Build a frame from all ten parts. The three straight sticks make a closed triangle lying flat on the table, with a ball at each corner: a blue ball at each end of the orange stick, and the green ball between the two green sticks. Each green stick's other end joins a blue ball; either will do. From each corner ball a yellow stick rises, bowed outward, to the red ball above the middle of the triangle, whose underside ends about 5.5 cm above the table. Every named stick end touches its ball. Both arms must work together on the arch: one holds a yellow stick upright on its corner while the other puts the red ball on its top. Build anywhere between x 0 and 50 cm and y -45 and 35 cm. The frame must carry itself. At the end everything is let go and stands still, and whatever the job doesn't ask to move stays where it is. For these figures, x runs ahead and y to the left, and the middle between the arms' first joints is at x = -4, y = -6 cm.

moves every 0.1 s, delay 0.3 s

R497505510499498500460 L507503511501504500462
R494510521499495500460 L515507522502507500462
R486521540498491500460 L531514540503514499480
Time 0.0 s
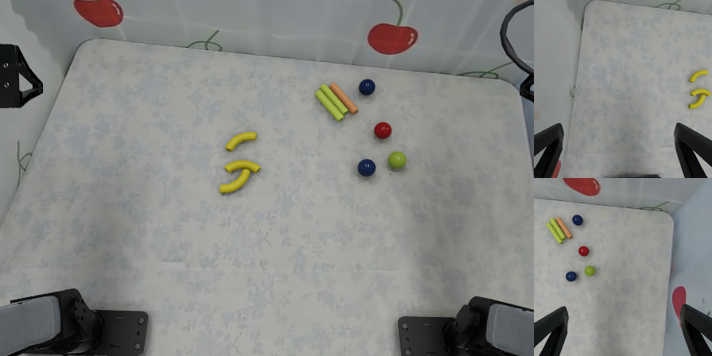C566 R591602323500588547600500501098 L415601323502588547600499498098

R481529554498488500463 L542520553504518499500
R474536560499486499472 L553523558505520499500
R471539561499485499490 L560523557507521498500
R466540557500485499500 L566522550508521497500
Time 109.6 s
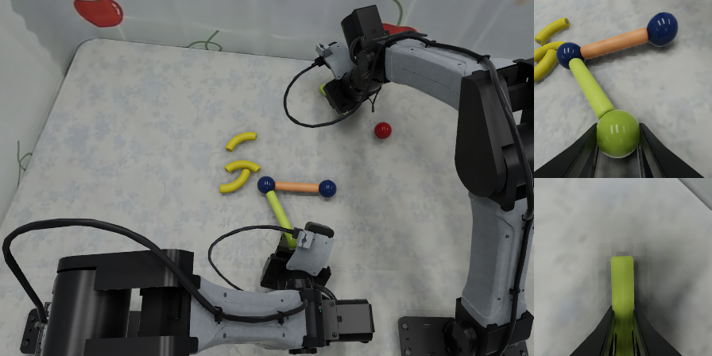C566 R536678370479593529582500557016 L510675294498557582595526484035

R502501499
R502501499
R500476502502500501490 L499497500
R499450506505500502490 L499494500
R494442494502490499490 L499488500
R488436483500481497490 L499482500
R482450469496468495490 L498476503500498500490
R479470454491459493490 L497470506500497499490
R480482444487454494490 L500473507500497498490
R483483441486452495490 L502478506501497497490
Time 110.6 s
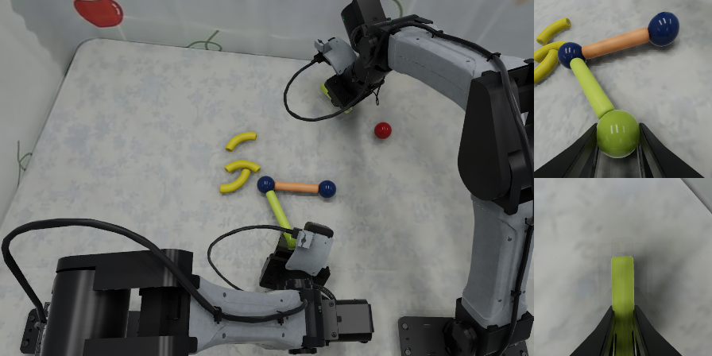C566 R534668365481596521574500567016 L509674294497557582595528484035

R485481441486451499490 L505485500501499497490
R487481441485450501490 L507489496501501497490
R489483439484450504490 L508489496501501496490
R490483438483450506490 L507489497501500496490
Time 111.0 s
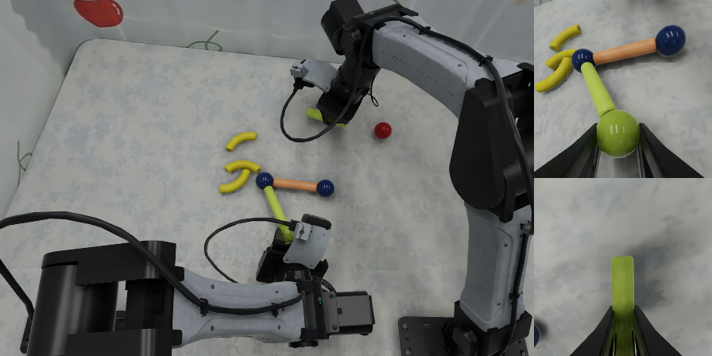C566 R529667348485599498538507592016 L508671295494558582595529486035

R492484438482451508490 L507489497501500496490
R493485438480452509490 L507489497501500496490
R496486438479454511490 L507489497501500496490
R499486439477456512490 L507489498501500496490
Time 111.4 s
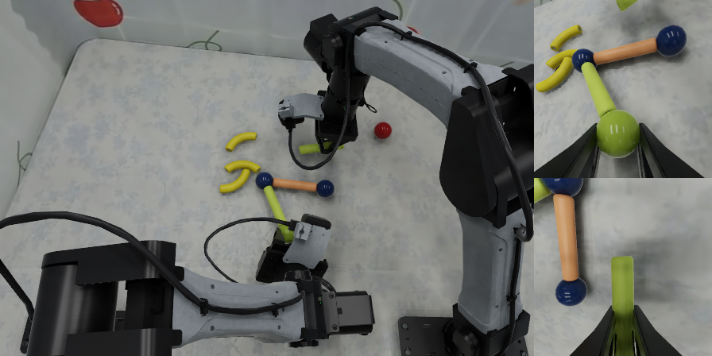C566 R526665331491597476492523597016 L508671295494558582595529486035

R501494448479464511490 L507489498501500496490
R501501457482471510490 L506490499501500497490
R501509470487482507490 L503492500
R500512481491490506490 L501495500
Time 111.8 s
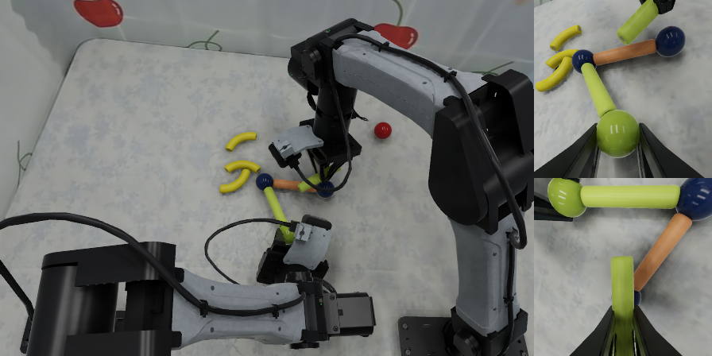C566 R525664316499590457451537579016 L509670295495558582595528486035

R496507487494494505490
R491501491497495505490
R491496494498497504490
R493495494498498504490
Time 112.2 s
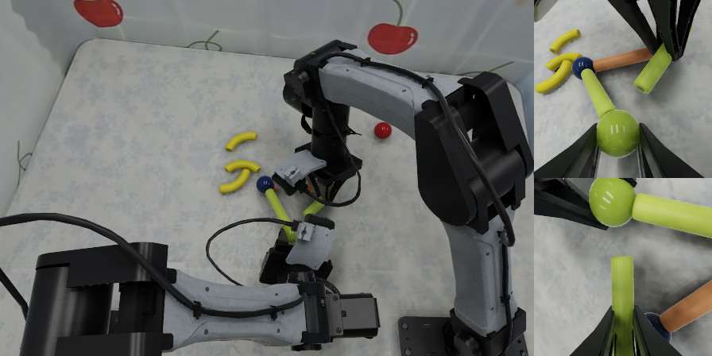C566 R526669309504585448439543566016 L510668294496558582596526486035

R495494496498500503490
R496494497498500503490
R497494497497500503490
R497494497497500503490
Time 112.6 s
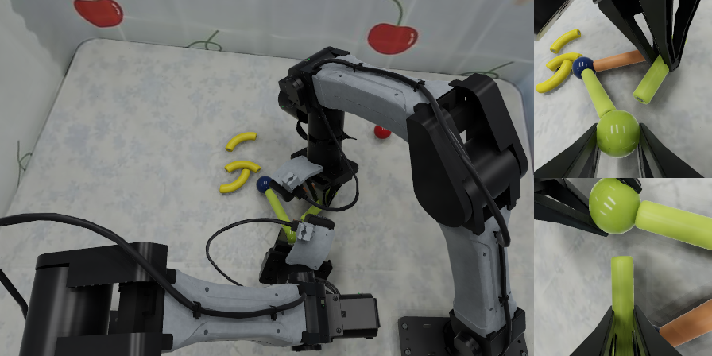C566 R525669308504585448436542564016 L509668294496558582596526486035

R497494497498500503490
R498495498
R500495498
R501495499
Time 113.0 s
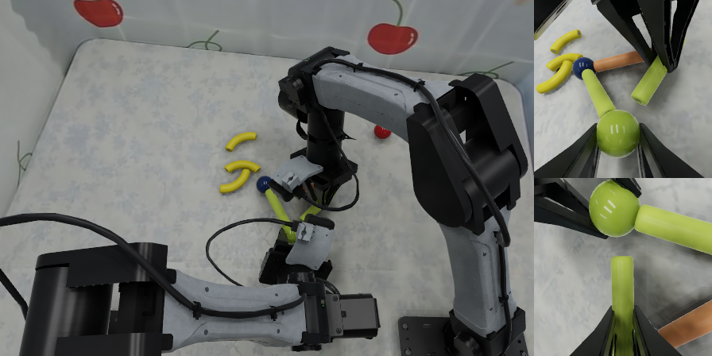C566 R524669307503585447435541564016 L509668294496557582596526486035

R501496499
R500497500
R500497501
R500498501
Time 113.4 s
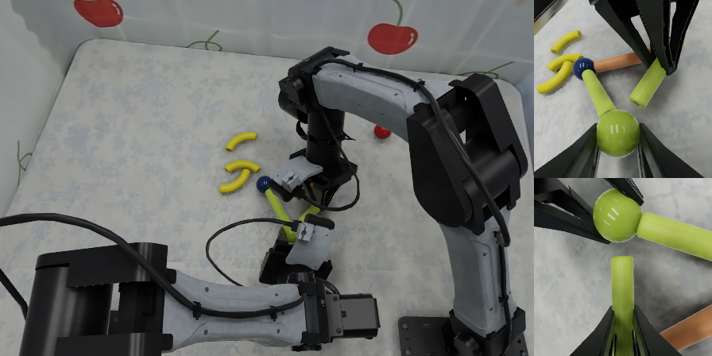C566 R524669307502584446435542563016 L509668295496557582596526486035

R500498501
hold
hold
R497499497500499500490 L501501499
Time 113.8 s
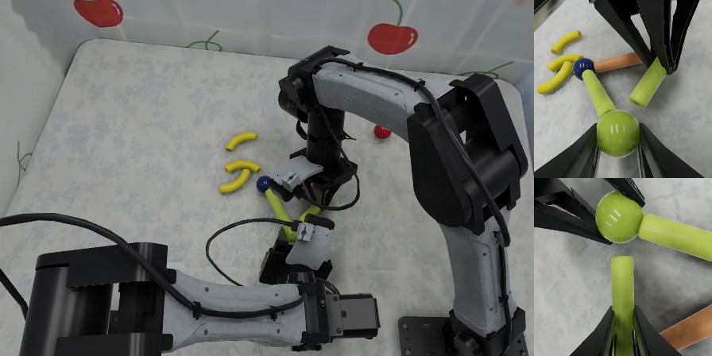C566 R524668307502584446435542563016 L509668295496557582596526486035

R494499494500497500490 L501501498
R494499494 L501501498
R495499496
R498499498
hold
L502501500
L501501500
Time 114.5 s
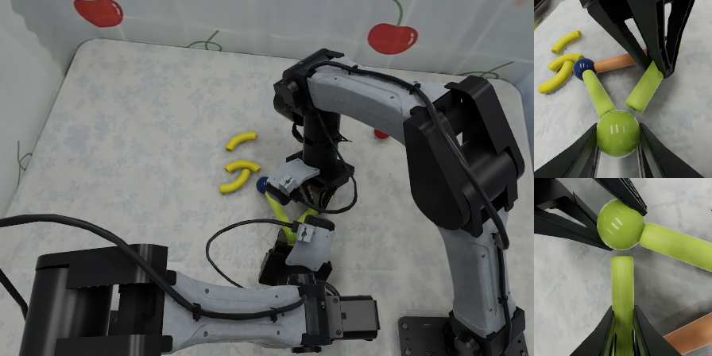C566 R522668305503584446433542562016 L509668294496557582595527486035

L501502500
L501502500
L501502500
L501502500
L501502500
L501502500
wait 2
R496500497501498500490 L501501499500501500490
R494500494501497500490 L501501498
R494500495
R495500496
R496500498
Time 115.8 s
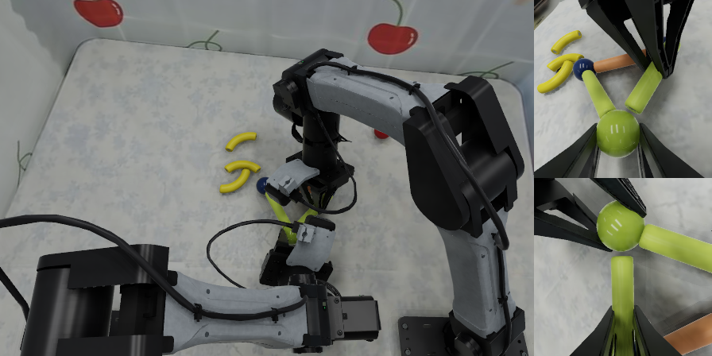C566 R522668305505584446433542561016 L510668294496557582595527486035

R498500500
R500499502499503501490 L500500502
R502500504499504501490 L500500502
R502499504499504501490 L499500502
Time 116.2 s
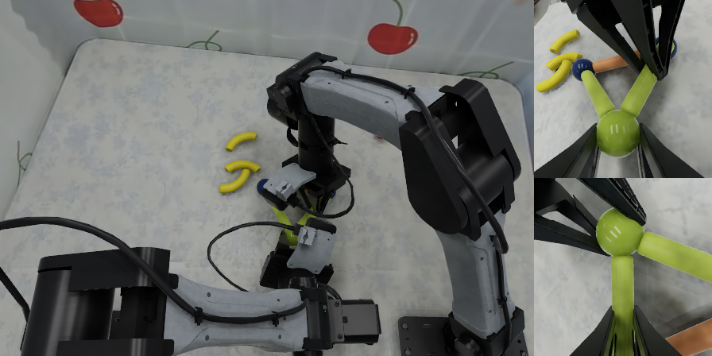C566 R522668304506585447432542559016 L510668293497557582595527485035

R501500503499503501490 L499500502
R500500503499503501490 L498500502
R500500502 L498501501
R500500502 L498501501
R499500502 L498500501
L498500500
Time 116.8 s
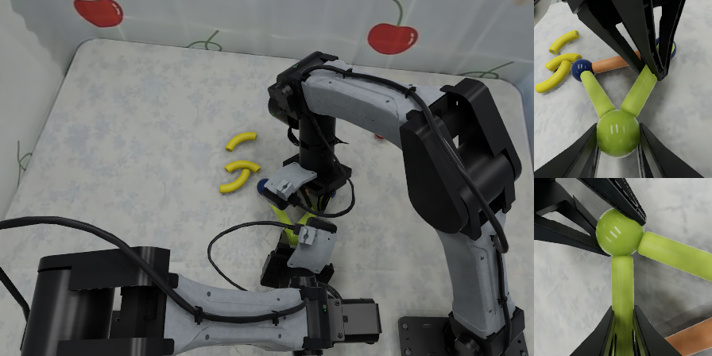C566 R522668304506584447432543560016 L510668293497557582595526485035

L498500500
L498500499
L498501499
L498501499
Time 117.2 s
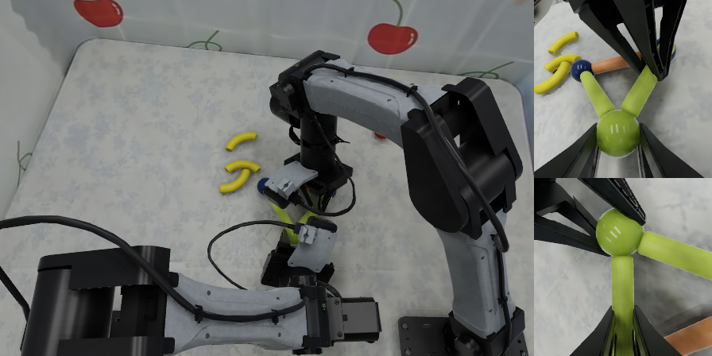C566 R522668305505584447433543560016 L510668294498556583596526485035

L498501499
hold
hold
hold
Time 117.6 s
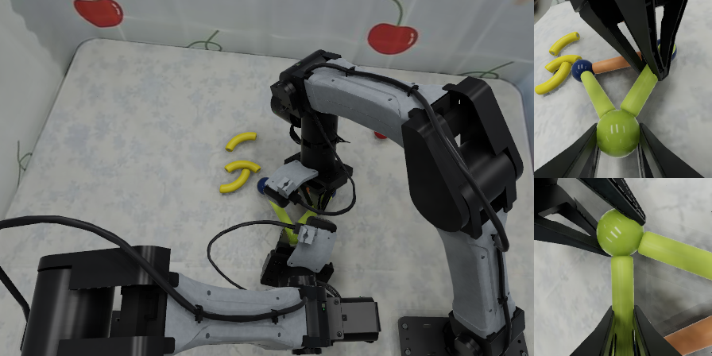C566 R522668305504584446433542561016 L510668294497556583595526485035

R502502499
R502502499
R503502500
R503502500
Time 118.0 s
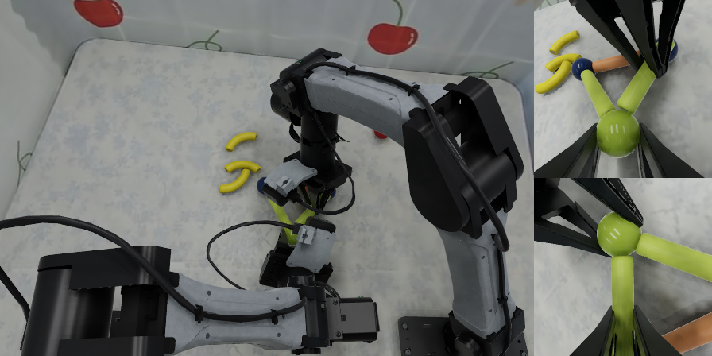C566 R521668305503584446433542561016 L510668294497557582595527485035

R503502500
R503502500 L501498500
R503502500 L501498500
R503502500 L501498500
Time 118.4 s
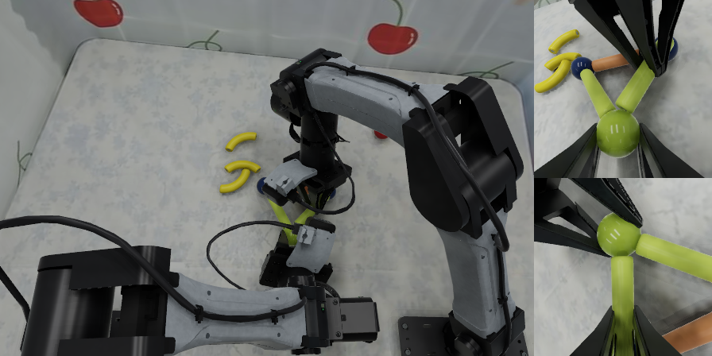C566 R521668305503584446433542561016 L510668294497557582595526485035

R503502500 L501498500
R502502500
R507502504501501499490 L499498503500499500490
R512502509501504499490 L498498506
R511501509501504499490 L498498506
R508500509501503499490 L498499505
R504500505 L497500503
R502500502 L498501502
R501500502 L498501501
R501500502 L498501501
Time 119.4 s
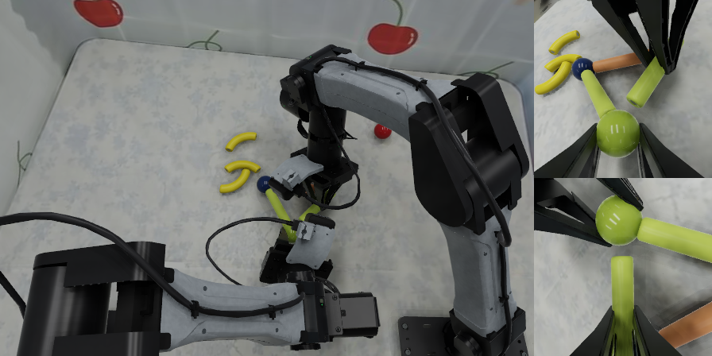C566 R524668307501584445436542564016 L510668295497558582596525485035

L498501501
L498501501
L498501501
L498501501
L498501501
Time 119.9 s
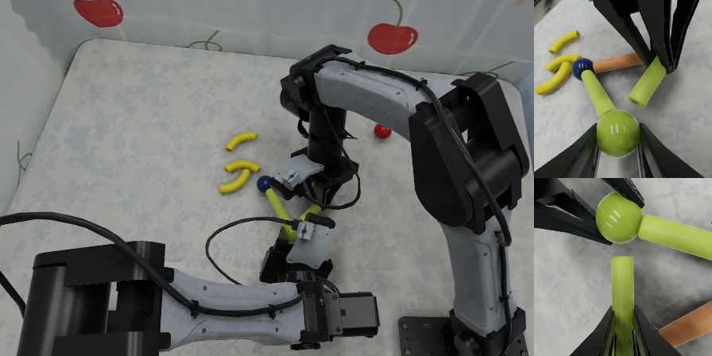C566 R524668307502584446436542564016 L510668295497558582596526485035

hold
hold
hold
hold
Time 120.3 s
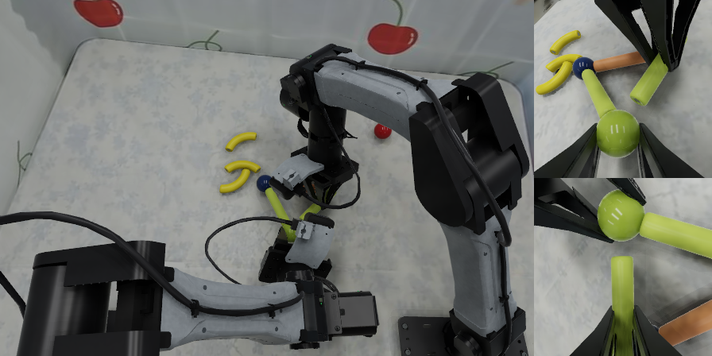C566 R524668307502584446435542564016 L509668295497558582595526486035

R499502497499499500490 L501500499
R497504494499498499490 L502500498
R498504495 L502500498
R498504496 L502499498
R499503497 L502500498
R500502498 L502500498
R500502498 L502500498
R500502498 L502500498
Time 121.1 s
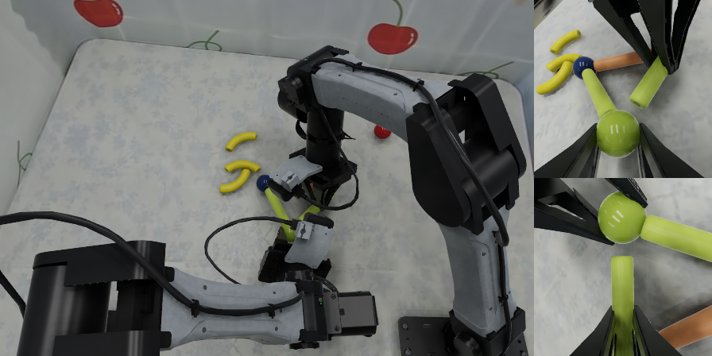C566 R524668307502584446435543563016 L509668295497558582595526486035

R500502498 L502500498
R500502498
R500502499
R501502499
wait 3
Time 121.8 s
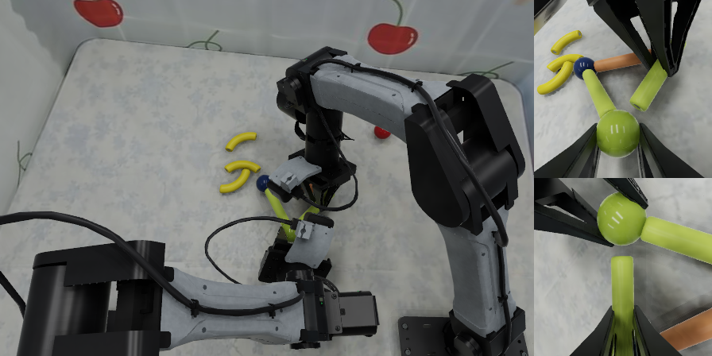C566 R523669306503584446435543563016 L509667295496557582596526486035

hold
hold
R497500499500499501490
R495500496500498501490 L500500499
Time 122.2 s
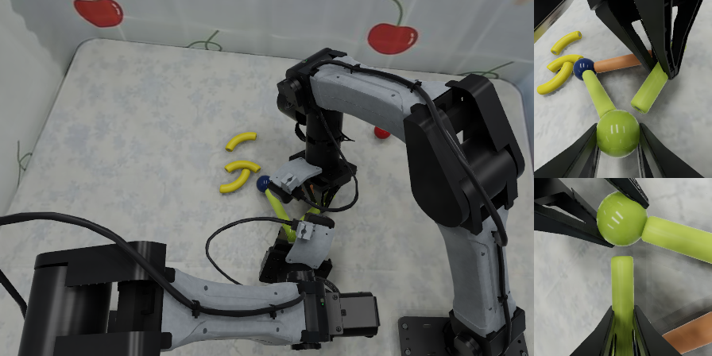C566 R524669306503584445435543563016 L510668295496557582596526486035

R495500496
R496500497
R498499498
R498499498
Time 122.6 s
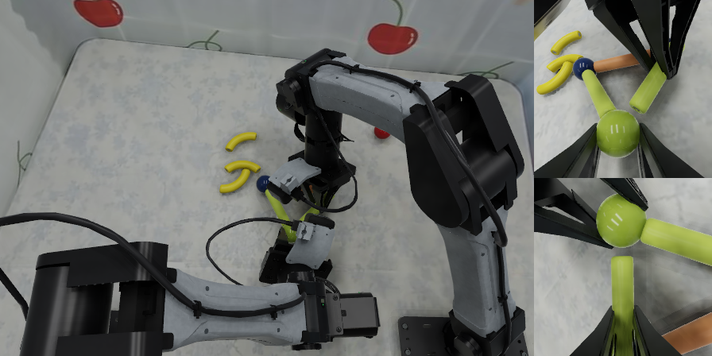C566 R523669305504584446434543562016 L509668295496557582595527486035

R498499498
R498499499
R499499499
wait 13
R499499499 L501501499
R498499499 L501502499
L501502499
L501502499
L500502499
L500502499
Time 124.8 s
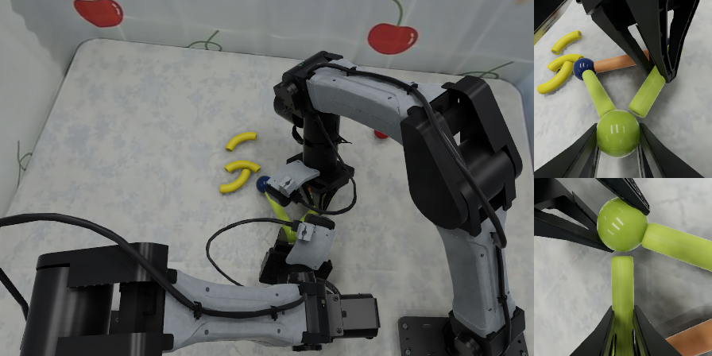C566 R523669305504584445434543561016 L509668295496557582595526486035

L500502499
L500502499
L500502499
L500502499
L500502499
L501502499
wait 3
R501499502
R501499502
R501500502
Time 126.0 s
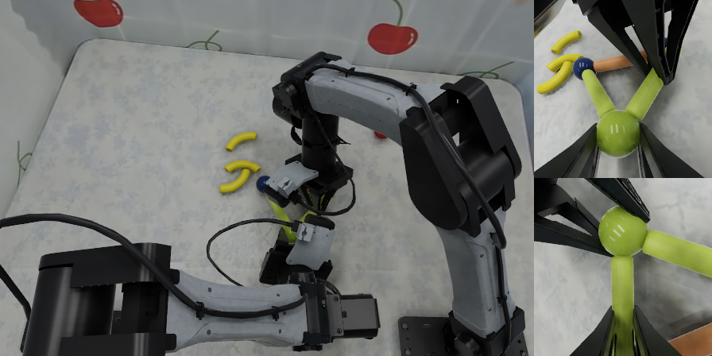C566 R522669304504583445434543561016 L510668295496557582595526487035

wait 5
R499500500501498499490
R498500498 L500500499499501500490
hold
hold
hold
hold
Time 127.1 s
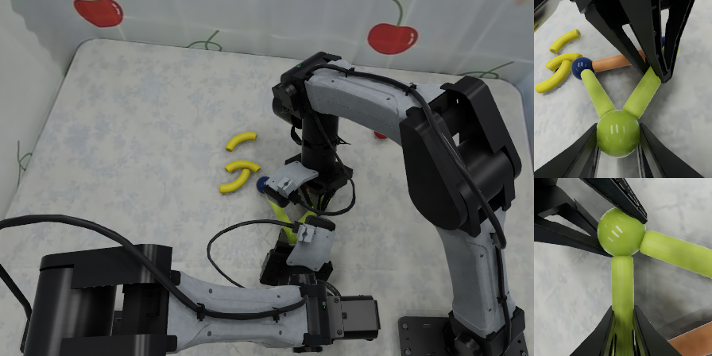C566 R522669304504583445434543561016 L510668294496557582595526486035

R501499501 L499499501
R503499504500501500490 L498498502
R503499504 L498498502
R502499503 L498498502
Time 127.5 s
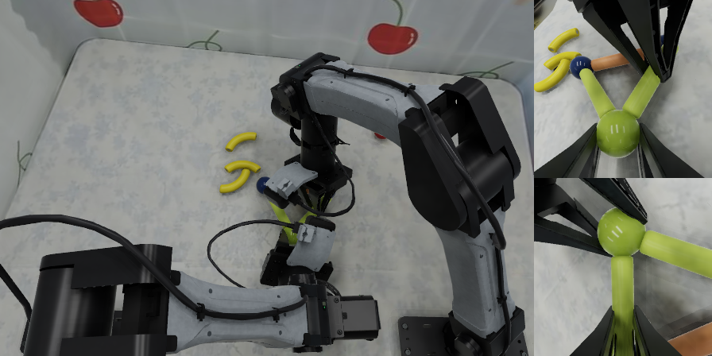C566 R522669304505584445433543561016 L510669294497558582595526486035

R501499502 L497497501
R501499502 L497497501
R501499502 L497497502
R502499501 L497497501
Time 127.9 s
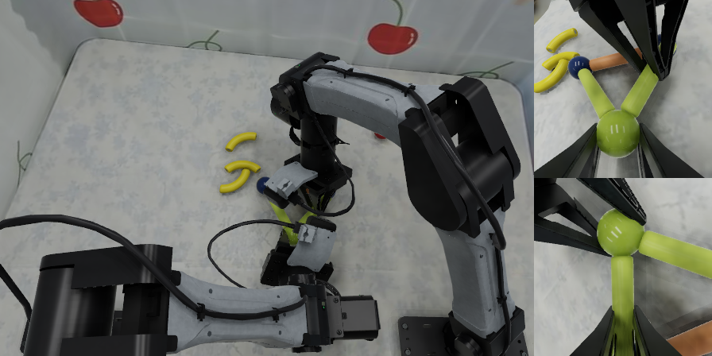C566 R522669305505584446433543561016 L510669294497558582595526485035

R502500501 L498497501
R503500500 L498497500
R504501500 L498498501
R504501499 L498498501
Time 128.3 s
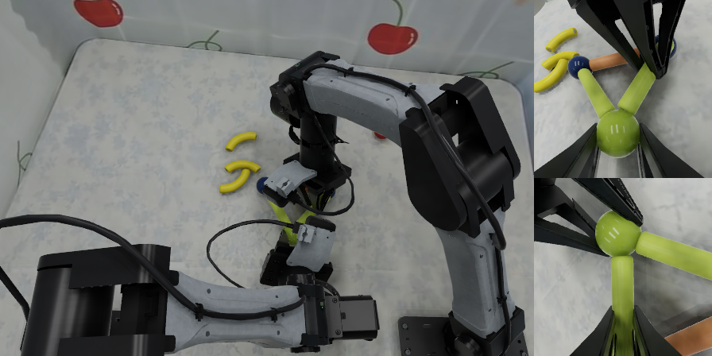C566 R521669305504584446433542561016 L510669294498558581595525484035

R503501498 L498498501
R503501498 L498499501
R503501498 L498499501
R503501498 L498499501
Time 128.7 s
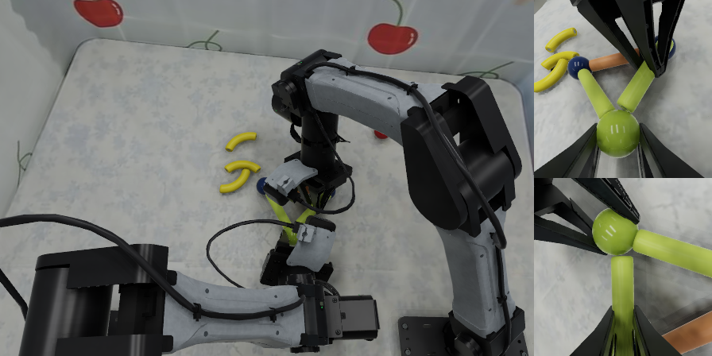C566 R522669305503584446433542562016 L510669294498558581596525484035

R503501498 L498499501
R503501498 L498499501
R503501498 L498499501
R502501498 L498499501
R502501498
R502501498
R502501499
R502501499
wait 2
R505500503500502499490 L497499503501498501490
R509500507500504499490 L496499506501497501490
R508500507500503499490 L497499506
R503500505 L501500505
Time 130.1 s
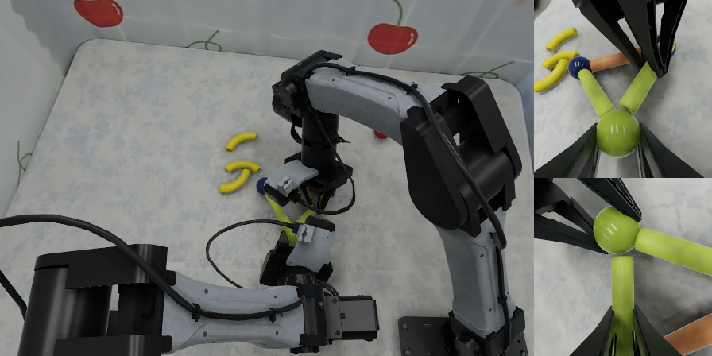C566 R522669305503584446434542562016 L510669294498558581595526484035

R497500503 L504501503500499497490
R495500503 L506501501500499496490
R494500503 L507502501500499496490
R494500503 L506502501500499496490
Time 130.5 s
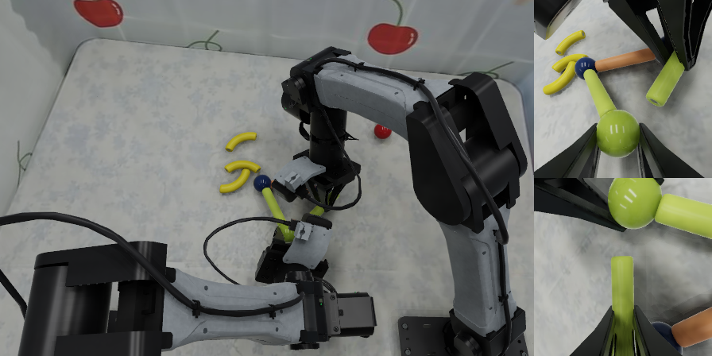C566 R526669306504583445436545563016 L508668295494557582594530486035

R494500503 L506502501500499496490
R495500503 L506502501499499496490
R495500503 L505502500
R495500503 L503502500
R495501503 L502502499
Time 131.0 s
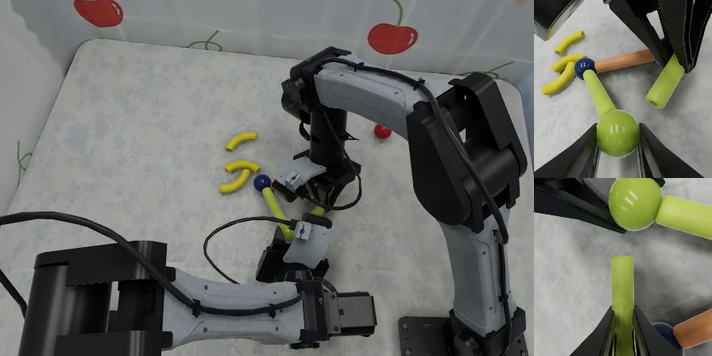C566 R526669306504583445436545563016 L508668295495557582595528487035

R496501502 L501502499
R497502501 L501502499
R498501501 L500502499
L500503499
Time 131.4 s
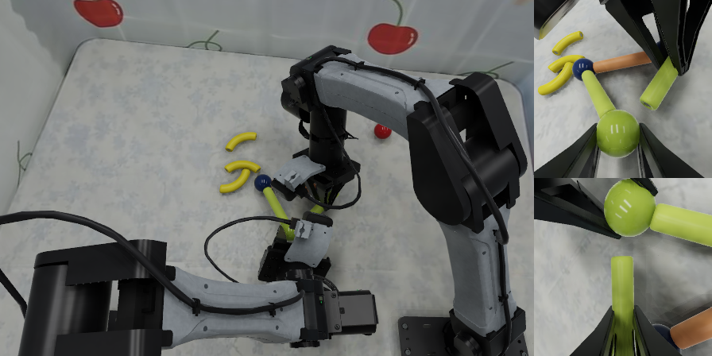C566 R525668307503584445436544563016 L509668296496557582596526487035

L499503499
L499503499
L499503499
L499502499
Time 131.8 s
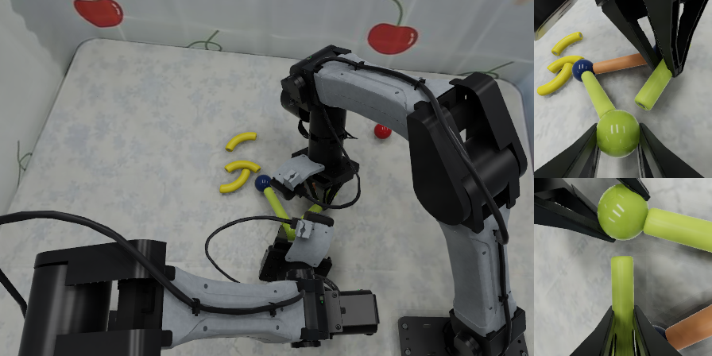C566 R525669307502584446436543564016 L509667296496557582596525487035

L499502499
hold
hold
R498501498 L500500498500501501490
R497501496500499500490 L501500496
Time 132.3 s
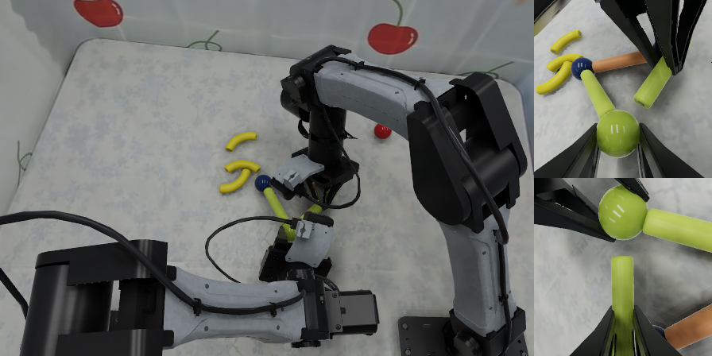C566 R524669307502584446436543563016 L509668295496558582596526487035

R497501496 L501500496
R497500496 L501500496
R499500497 L500499497
R500500498 L500499497
L500499497
R500500498 L500499498
R500500498 L500499498
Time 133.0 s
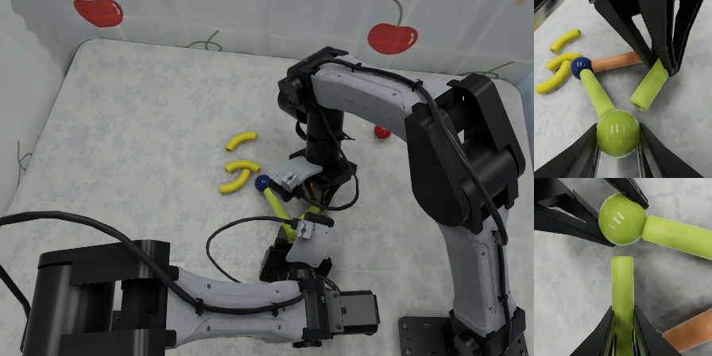C566 R524669307503584446435543563016 L509668295496558582596526487035

hold
hold
hold
hold
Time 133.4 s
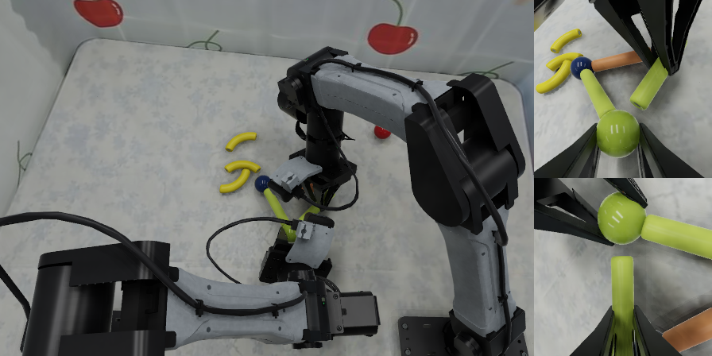C566 R523669307503584446435543563016 L509668295496558582595526487035

hold
R498500496500498500490 L501500499501501500490
R494500494500496500490 L501500498
R495500494500497500490
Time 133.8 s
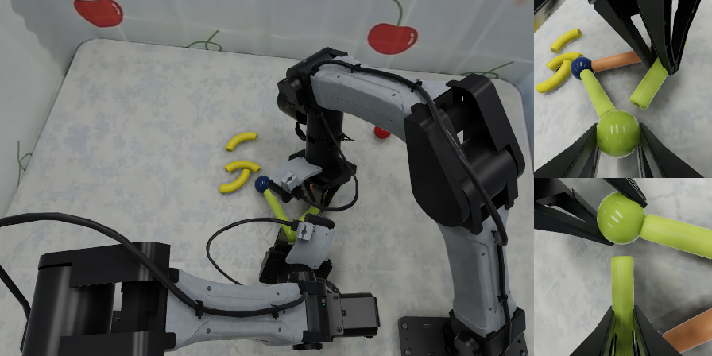C566 R524669306503584446435543563016 L509668295496558582595527486035

R497499497
L501500502
L501500502
L501499502
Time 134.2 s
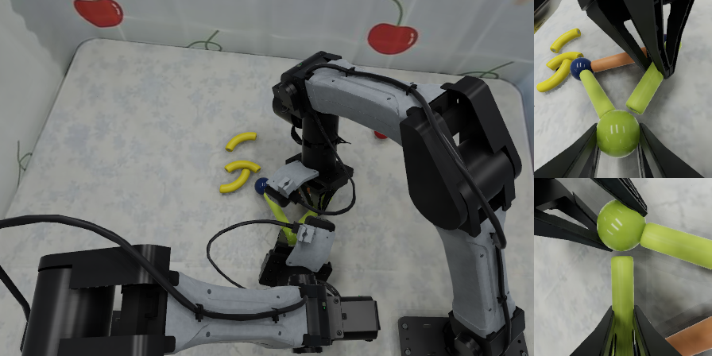C566 R522669305504584445434543561016 L509668294496558582595528485035

L502500501
L502500501
L502499501
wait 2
R497499497500498500490 L501499500
R495499495500497500490
R495499495
R495499496
R496499497
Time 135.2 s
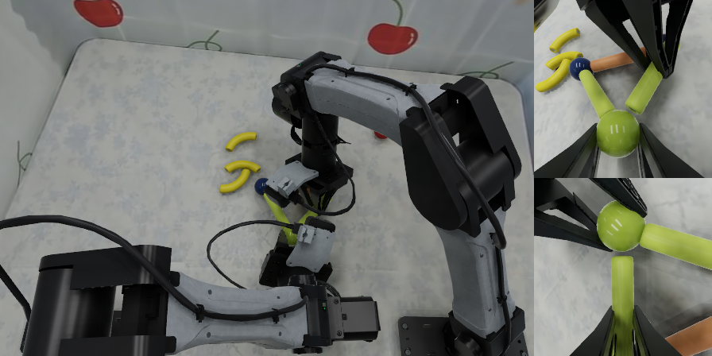C566 R522669304505584446433543561016 L510669294496558582595527485035

R497499499
R500499501499501501490 L500498502
R502499503499502501490 L499498502
R502499503 L499498502
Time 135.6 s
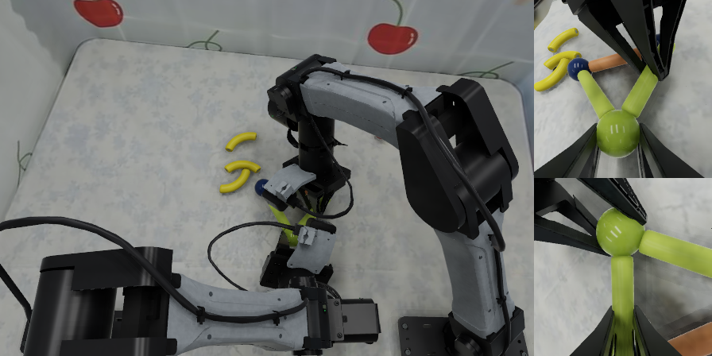C566 R522669304506584446433543560016 L510669293497557582595527485035

R502499503 L499498502
R501499502 L499498502
R500499502 L499499502
R500499502 L499499502
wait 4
R501500500499501500490
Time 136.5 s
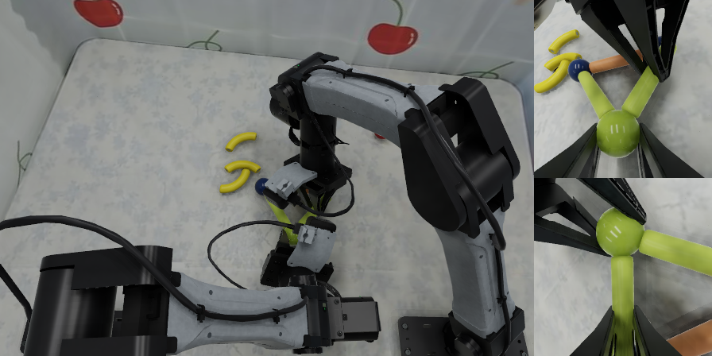C566 R522669304505584446433543561016 L510668294497557582595526486035

R502500501 L499501500
R502500501
R502500501
R502500500
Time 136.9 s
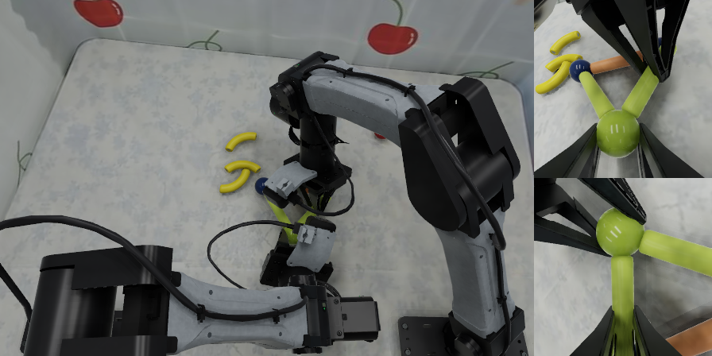C566 R522669305505584446433543561016 L510668294497556583595526486035

R502500500
R502500500
R502500500
R502500500
R502500500
R502500500
R502500500
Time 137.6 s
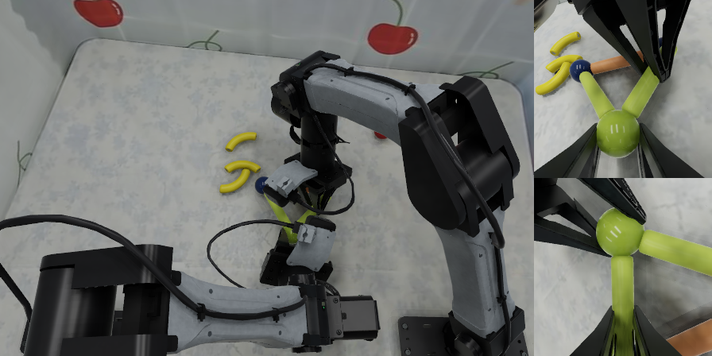C566 R522669305504584445433543561016 L510668294497556583595527486035

R502500500
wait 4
R502500501 L499501500
R502500502501501500490 L498501501
R502500502 L498501500
R502500501 L498501500
R502500501 L499501500
R502501501
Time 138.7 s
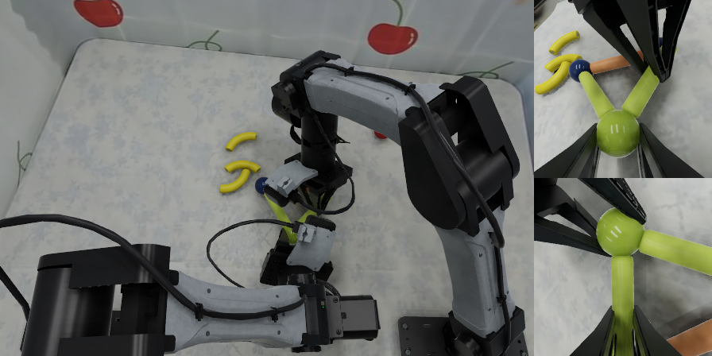C566 R522669305504583445434543561016 L510668294497557582596526485035

R502501501
R502500501
R501500502
R501500502
R501500502
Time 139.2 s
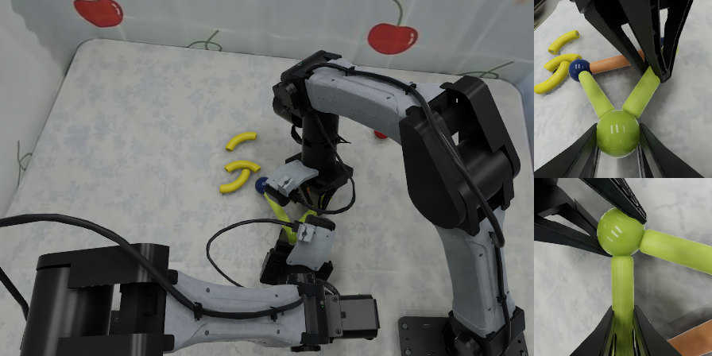C566 R522669305503583444434544561016 L510668294497557582596525485035

R501500502
R501499502 L498499501
R500499502 L498499501
R500499502 L498499501
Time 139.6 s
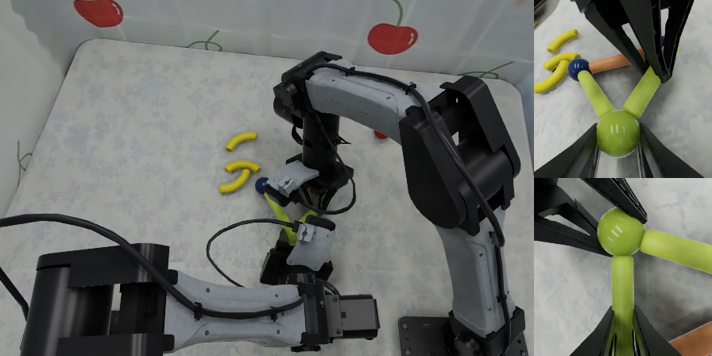C566 R522669304503583444434544561016 L510668294497558582596525485035

R500499502 L498499501
R500499502 L498499501
R500499502
hold
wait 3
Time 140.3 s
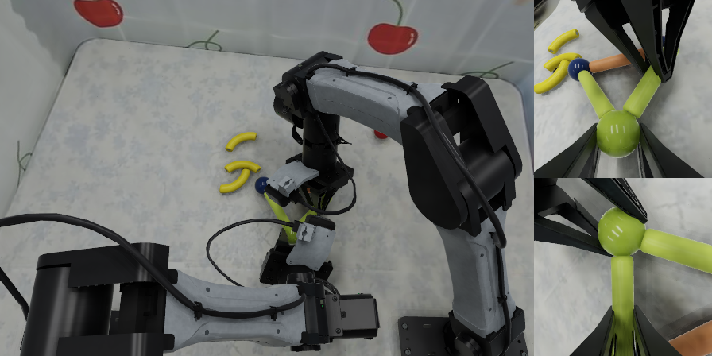C566 R522669305503583445434543561016 L510668294497557582595526485035

L499500500500499500529
L499500500500499500529
L500500500500500500525
R496499498 L504500500
R495499497 L505500500500500496500
R495498497 L506499500500500496500
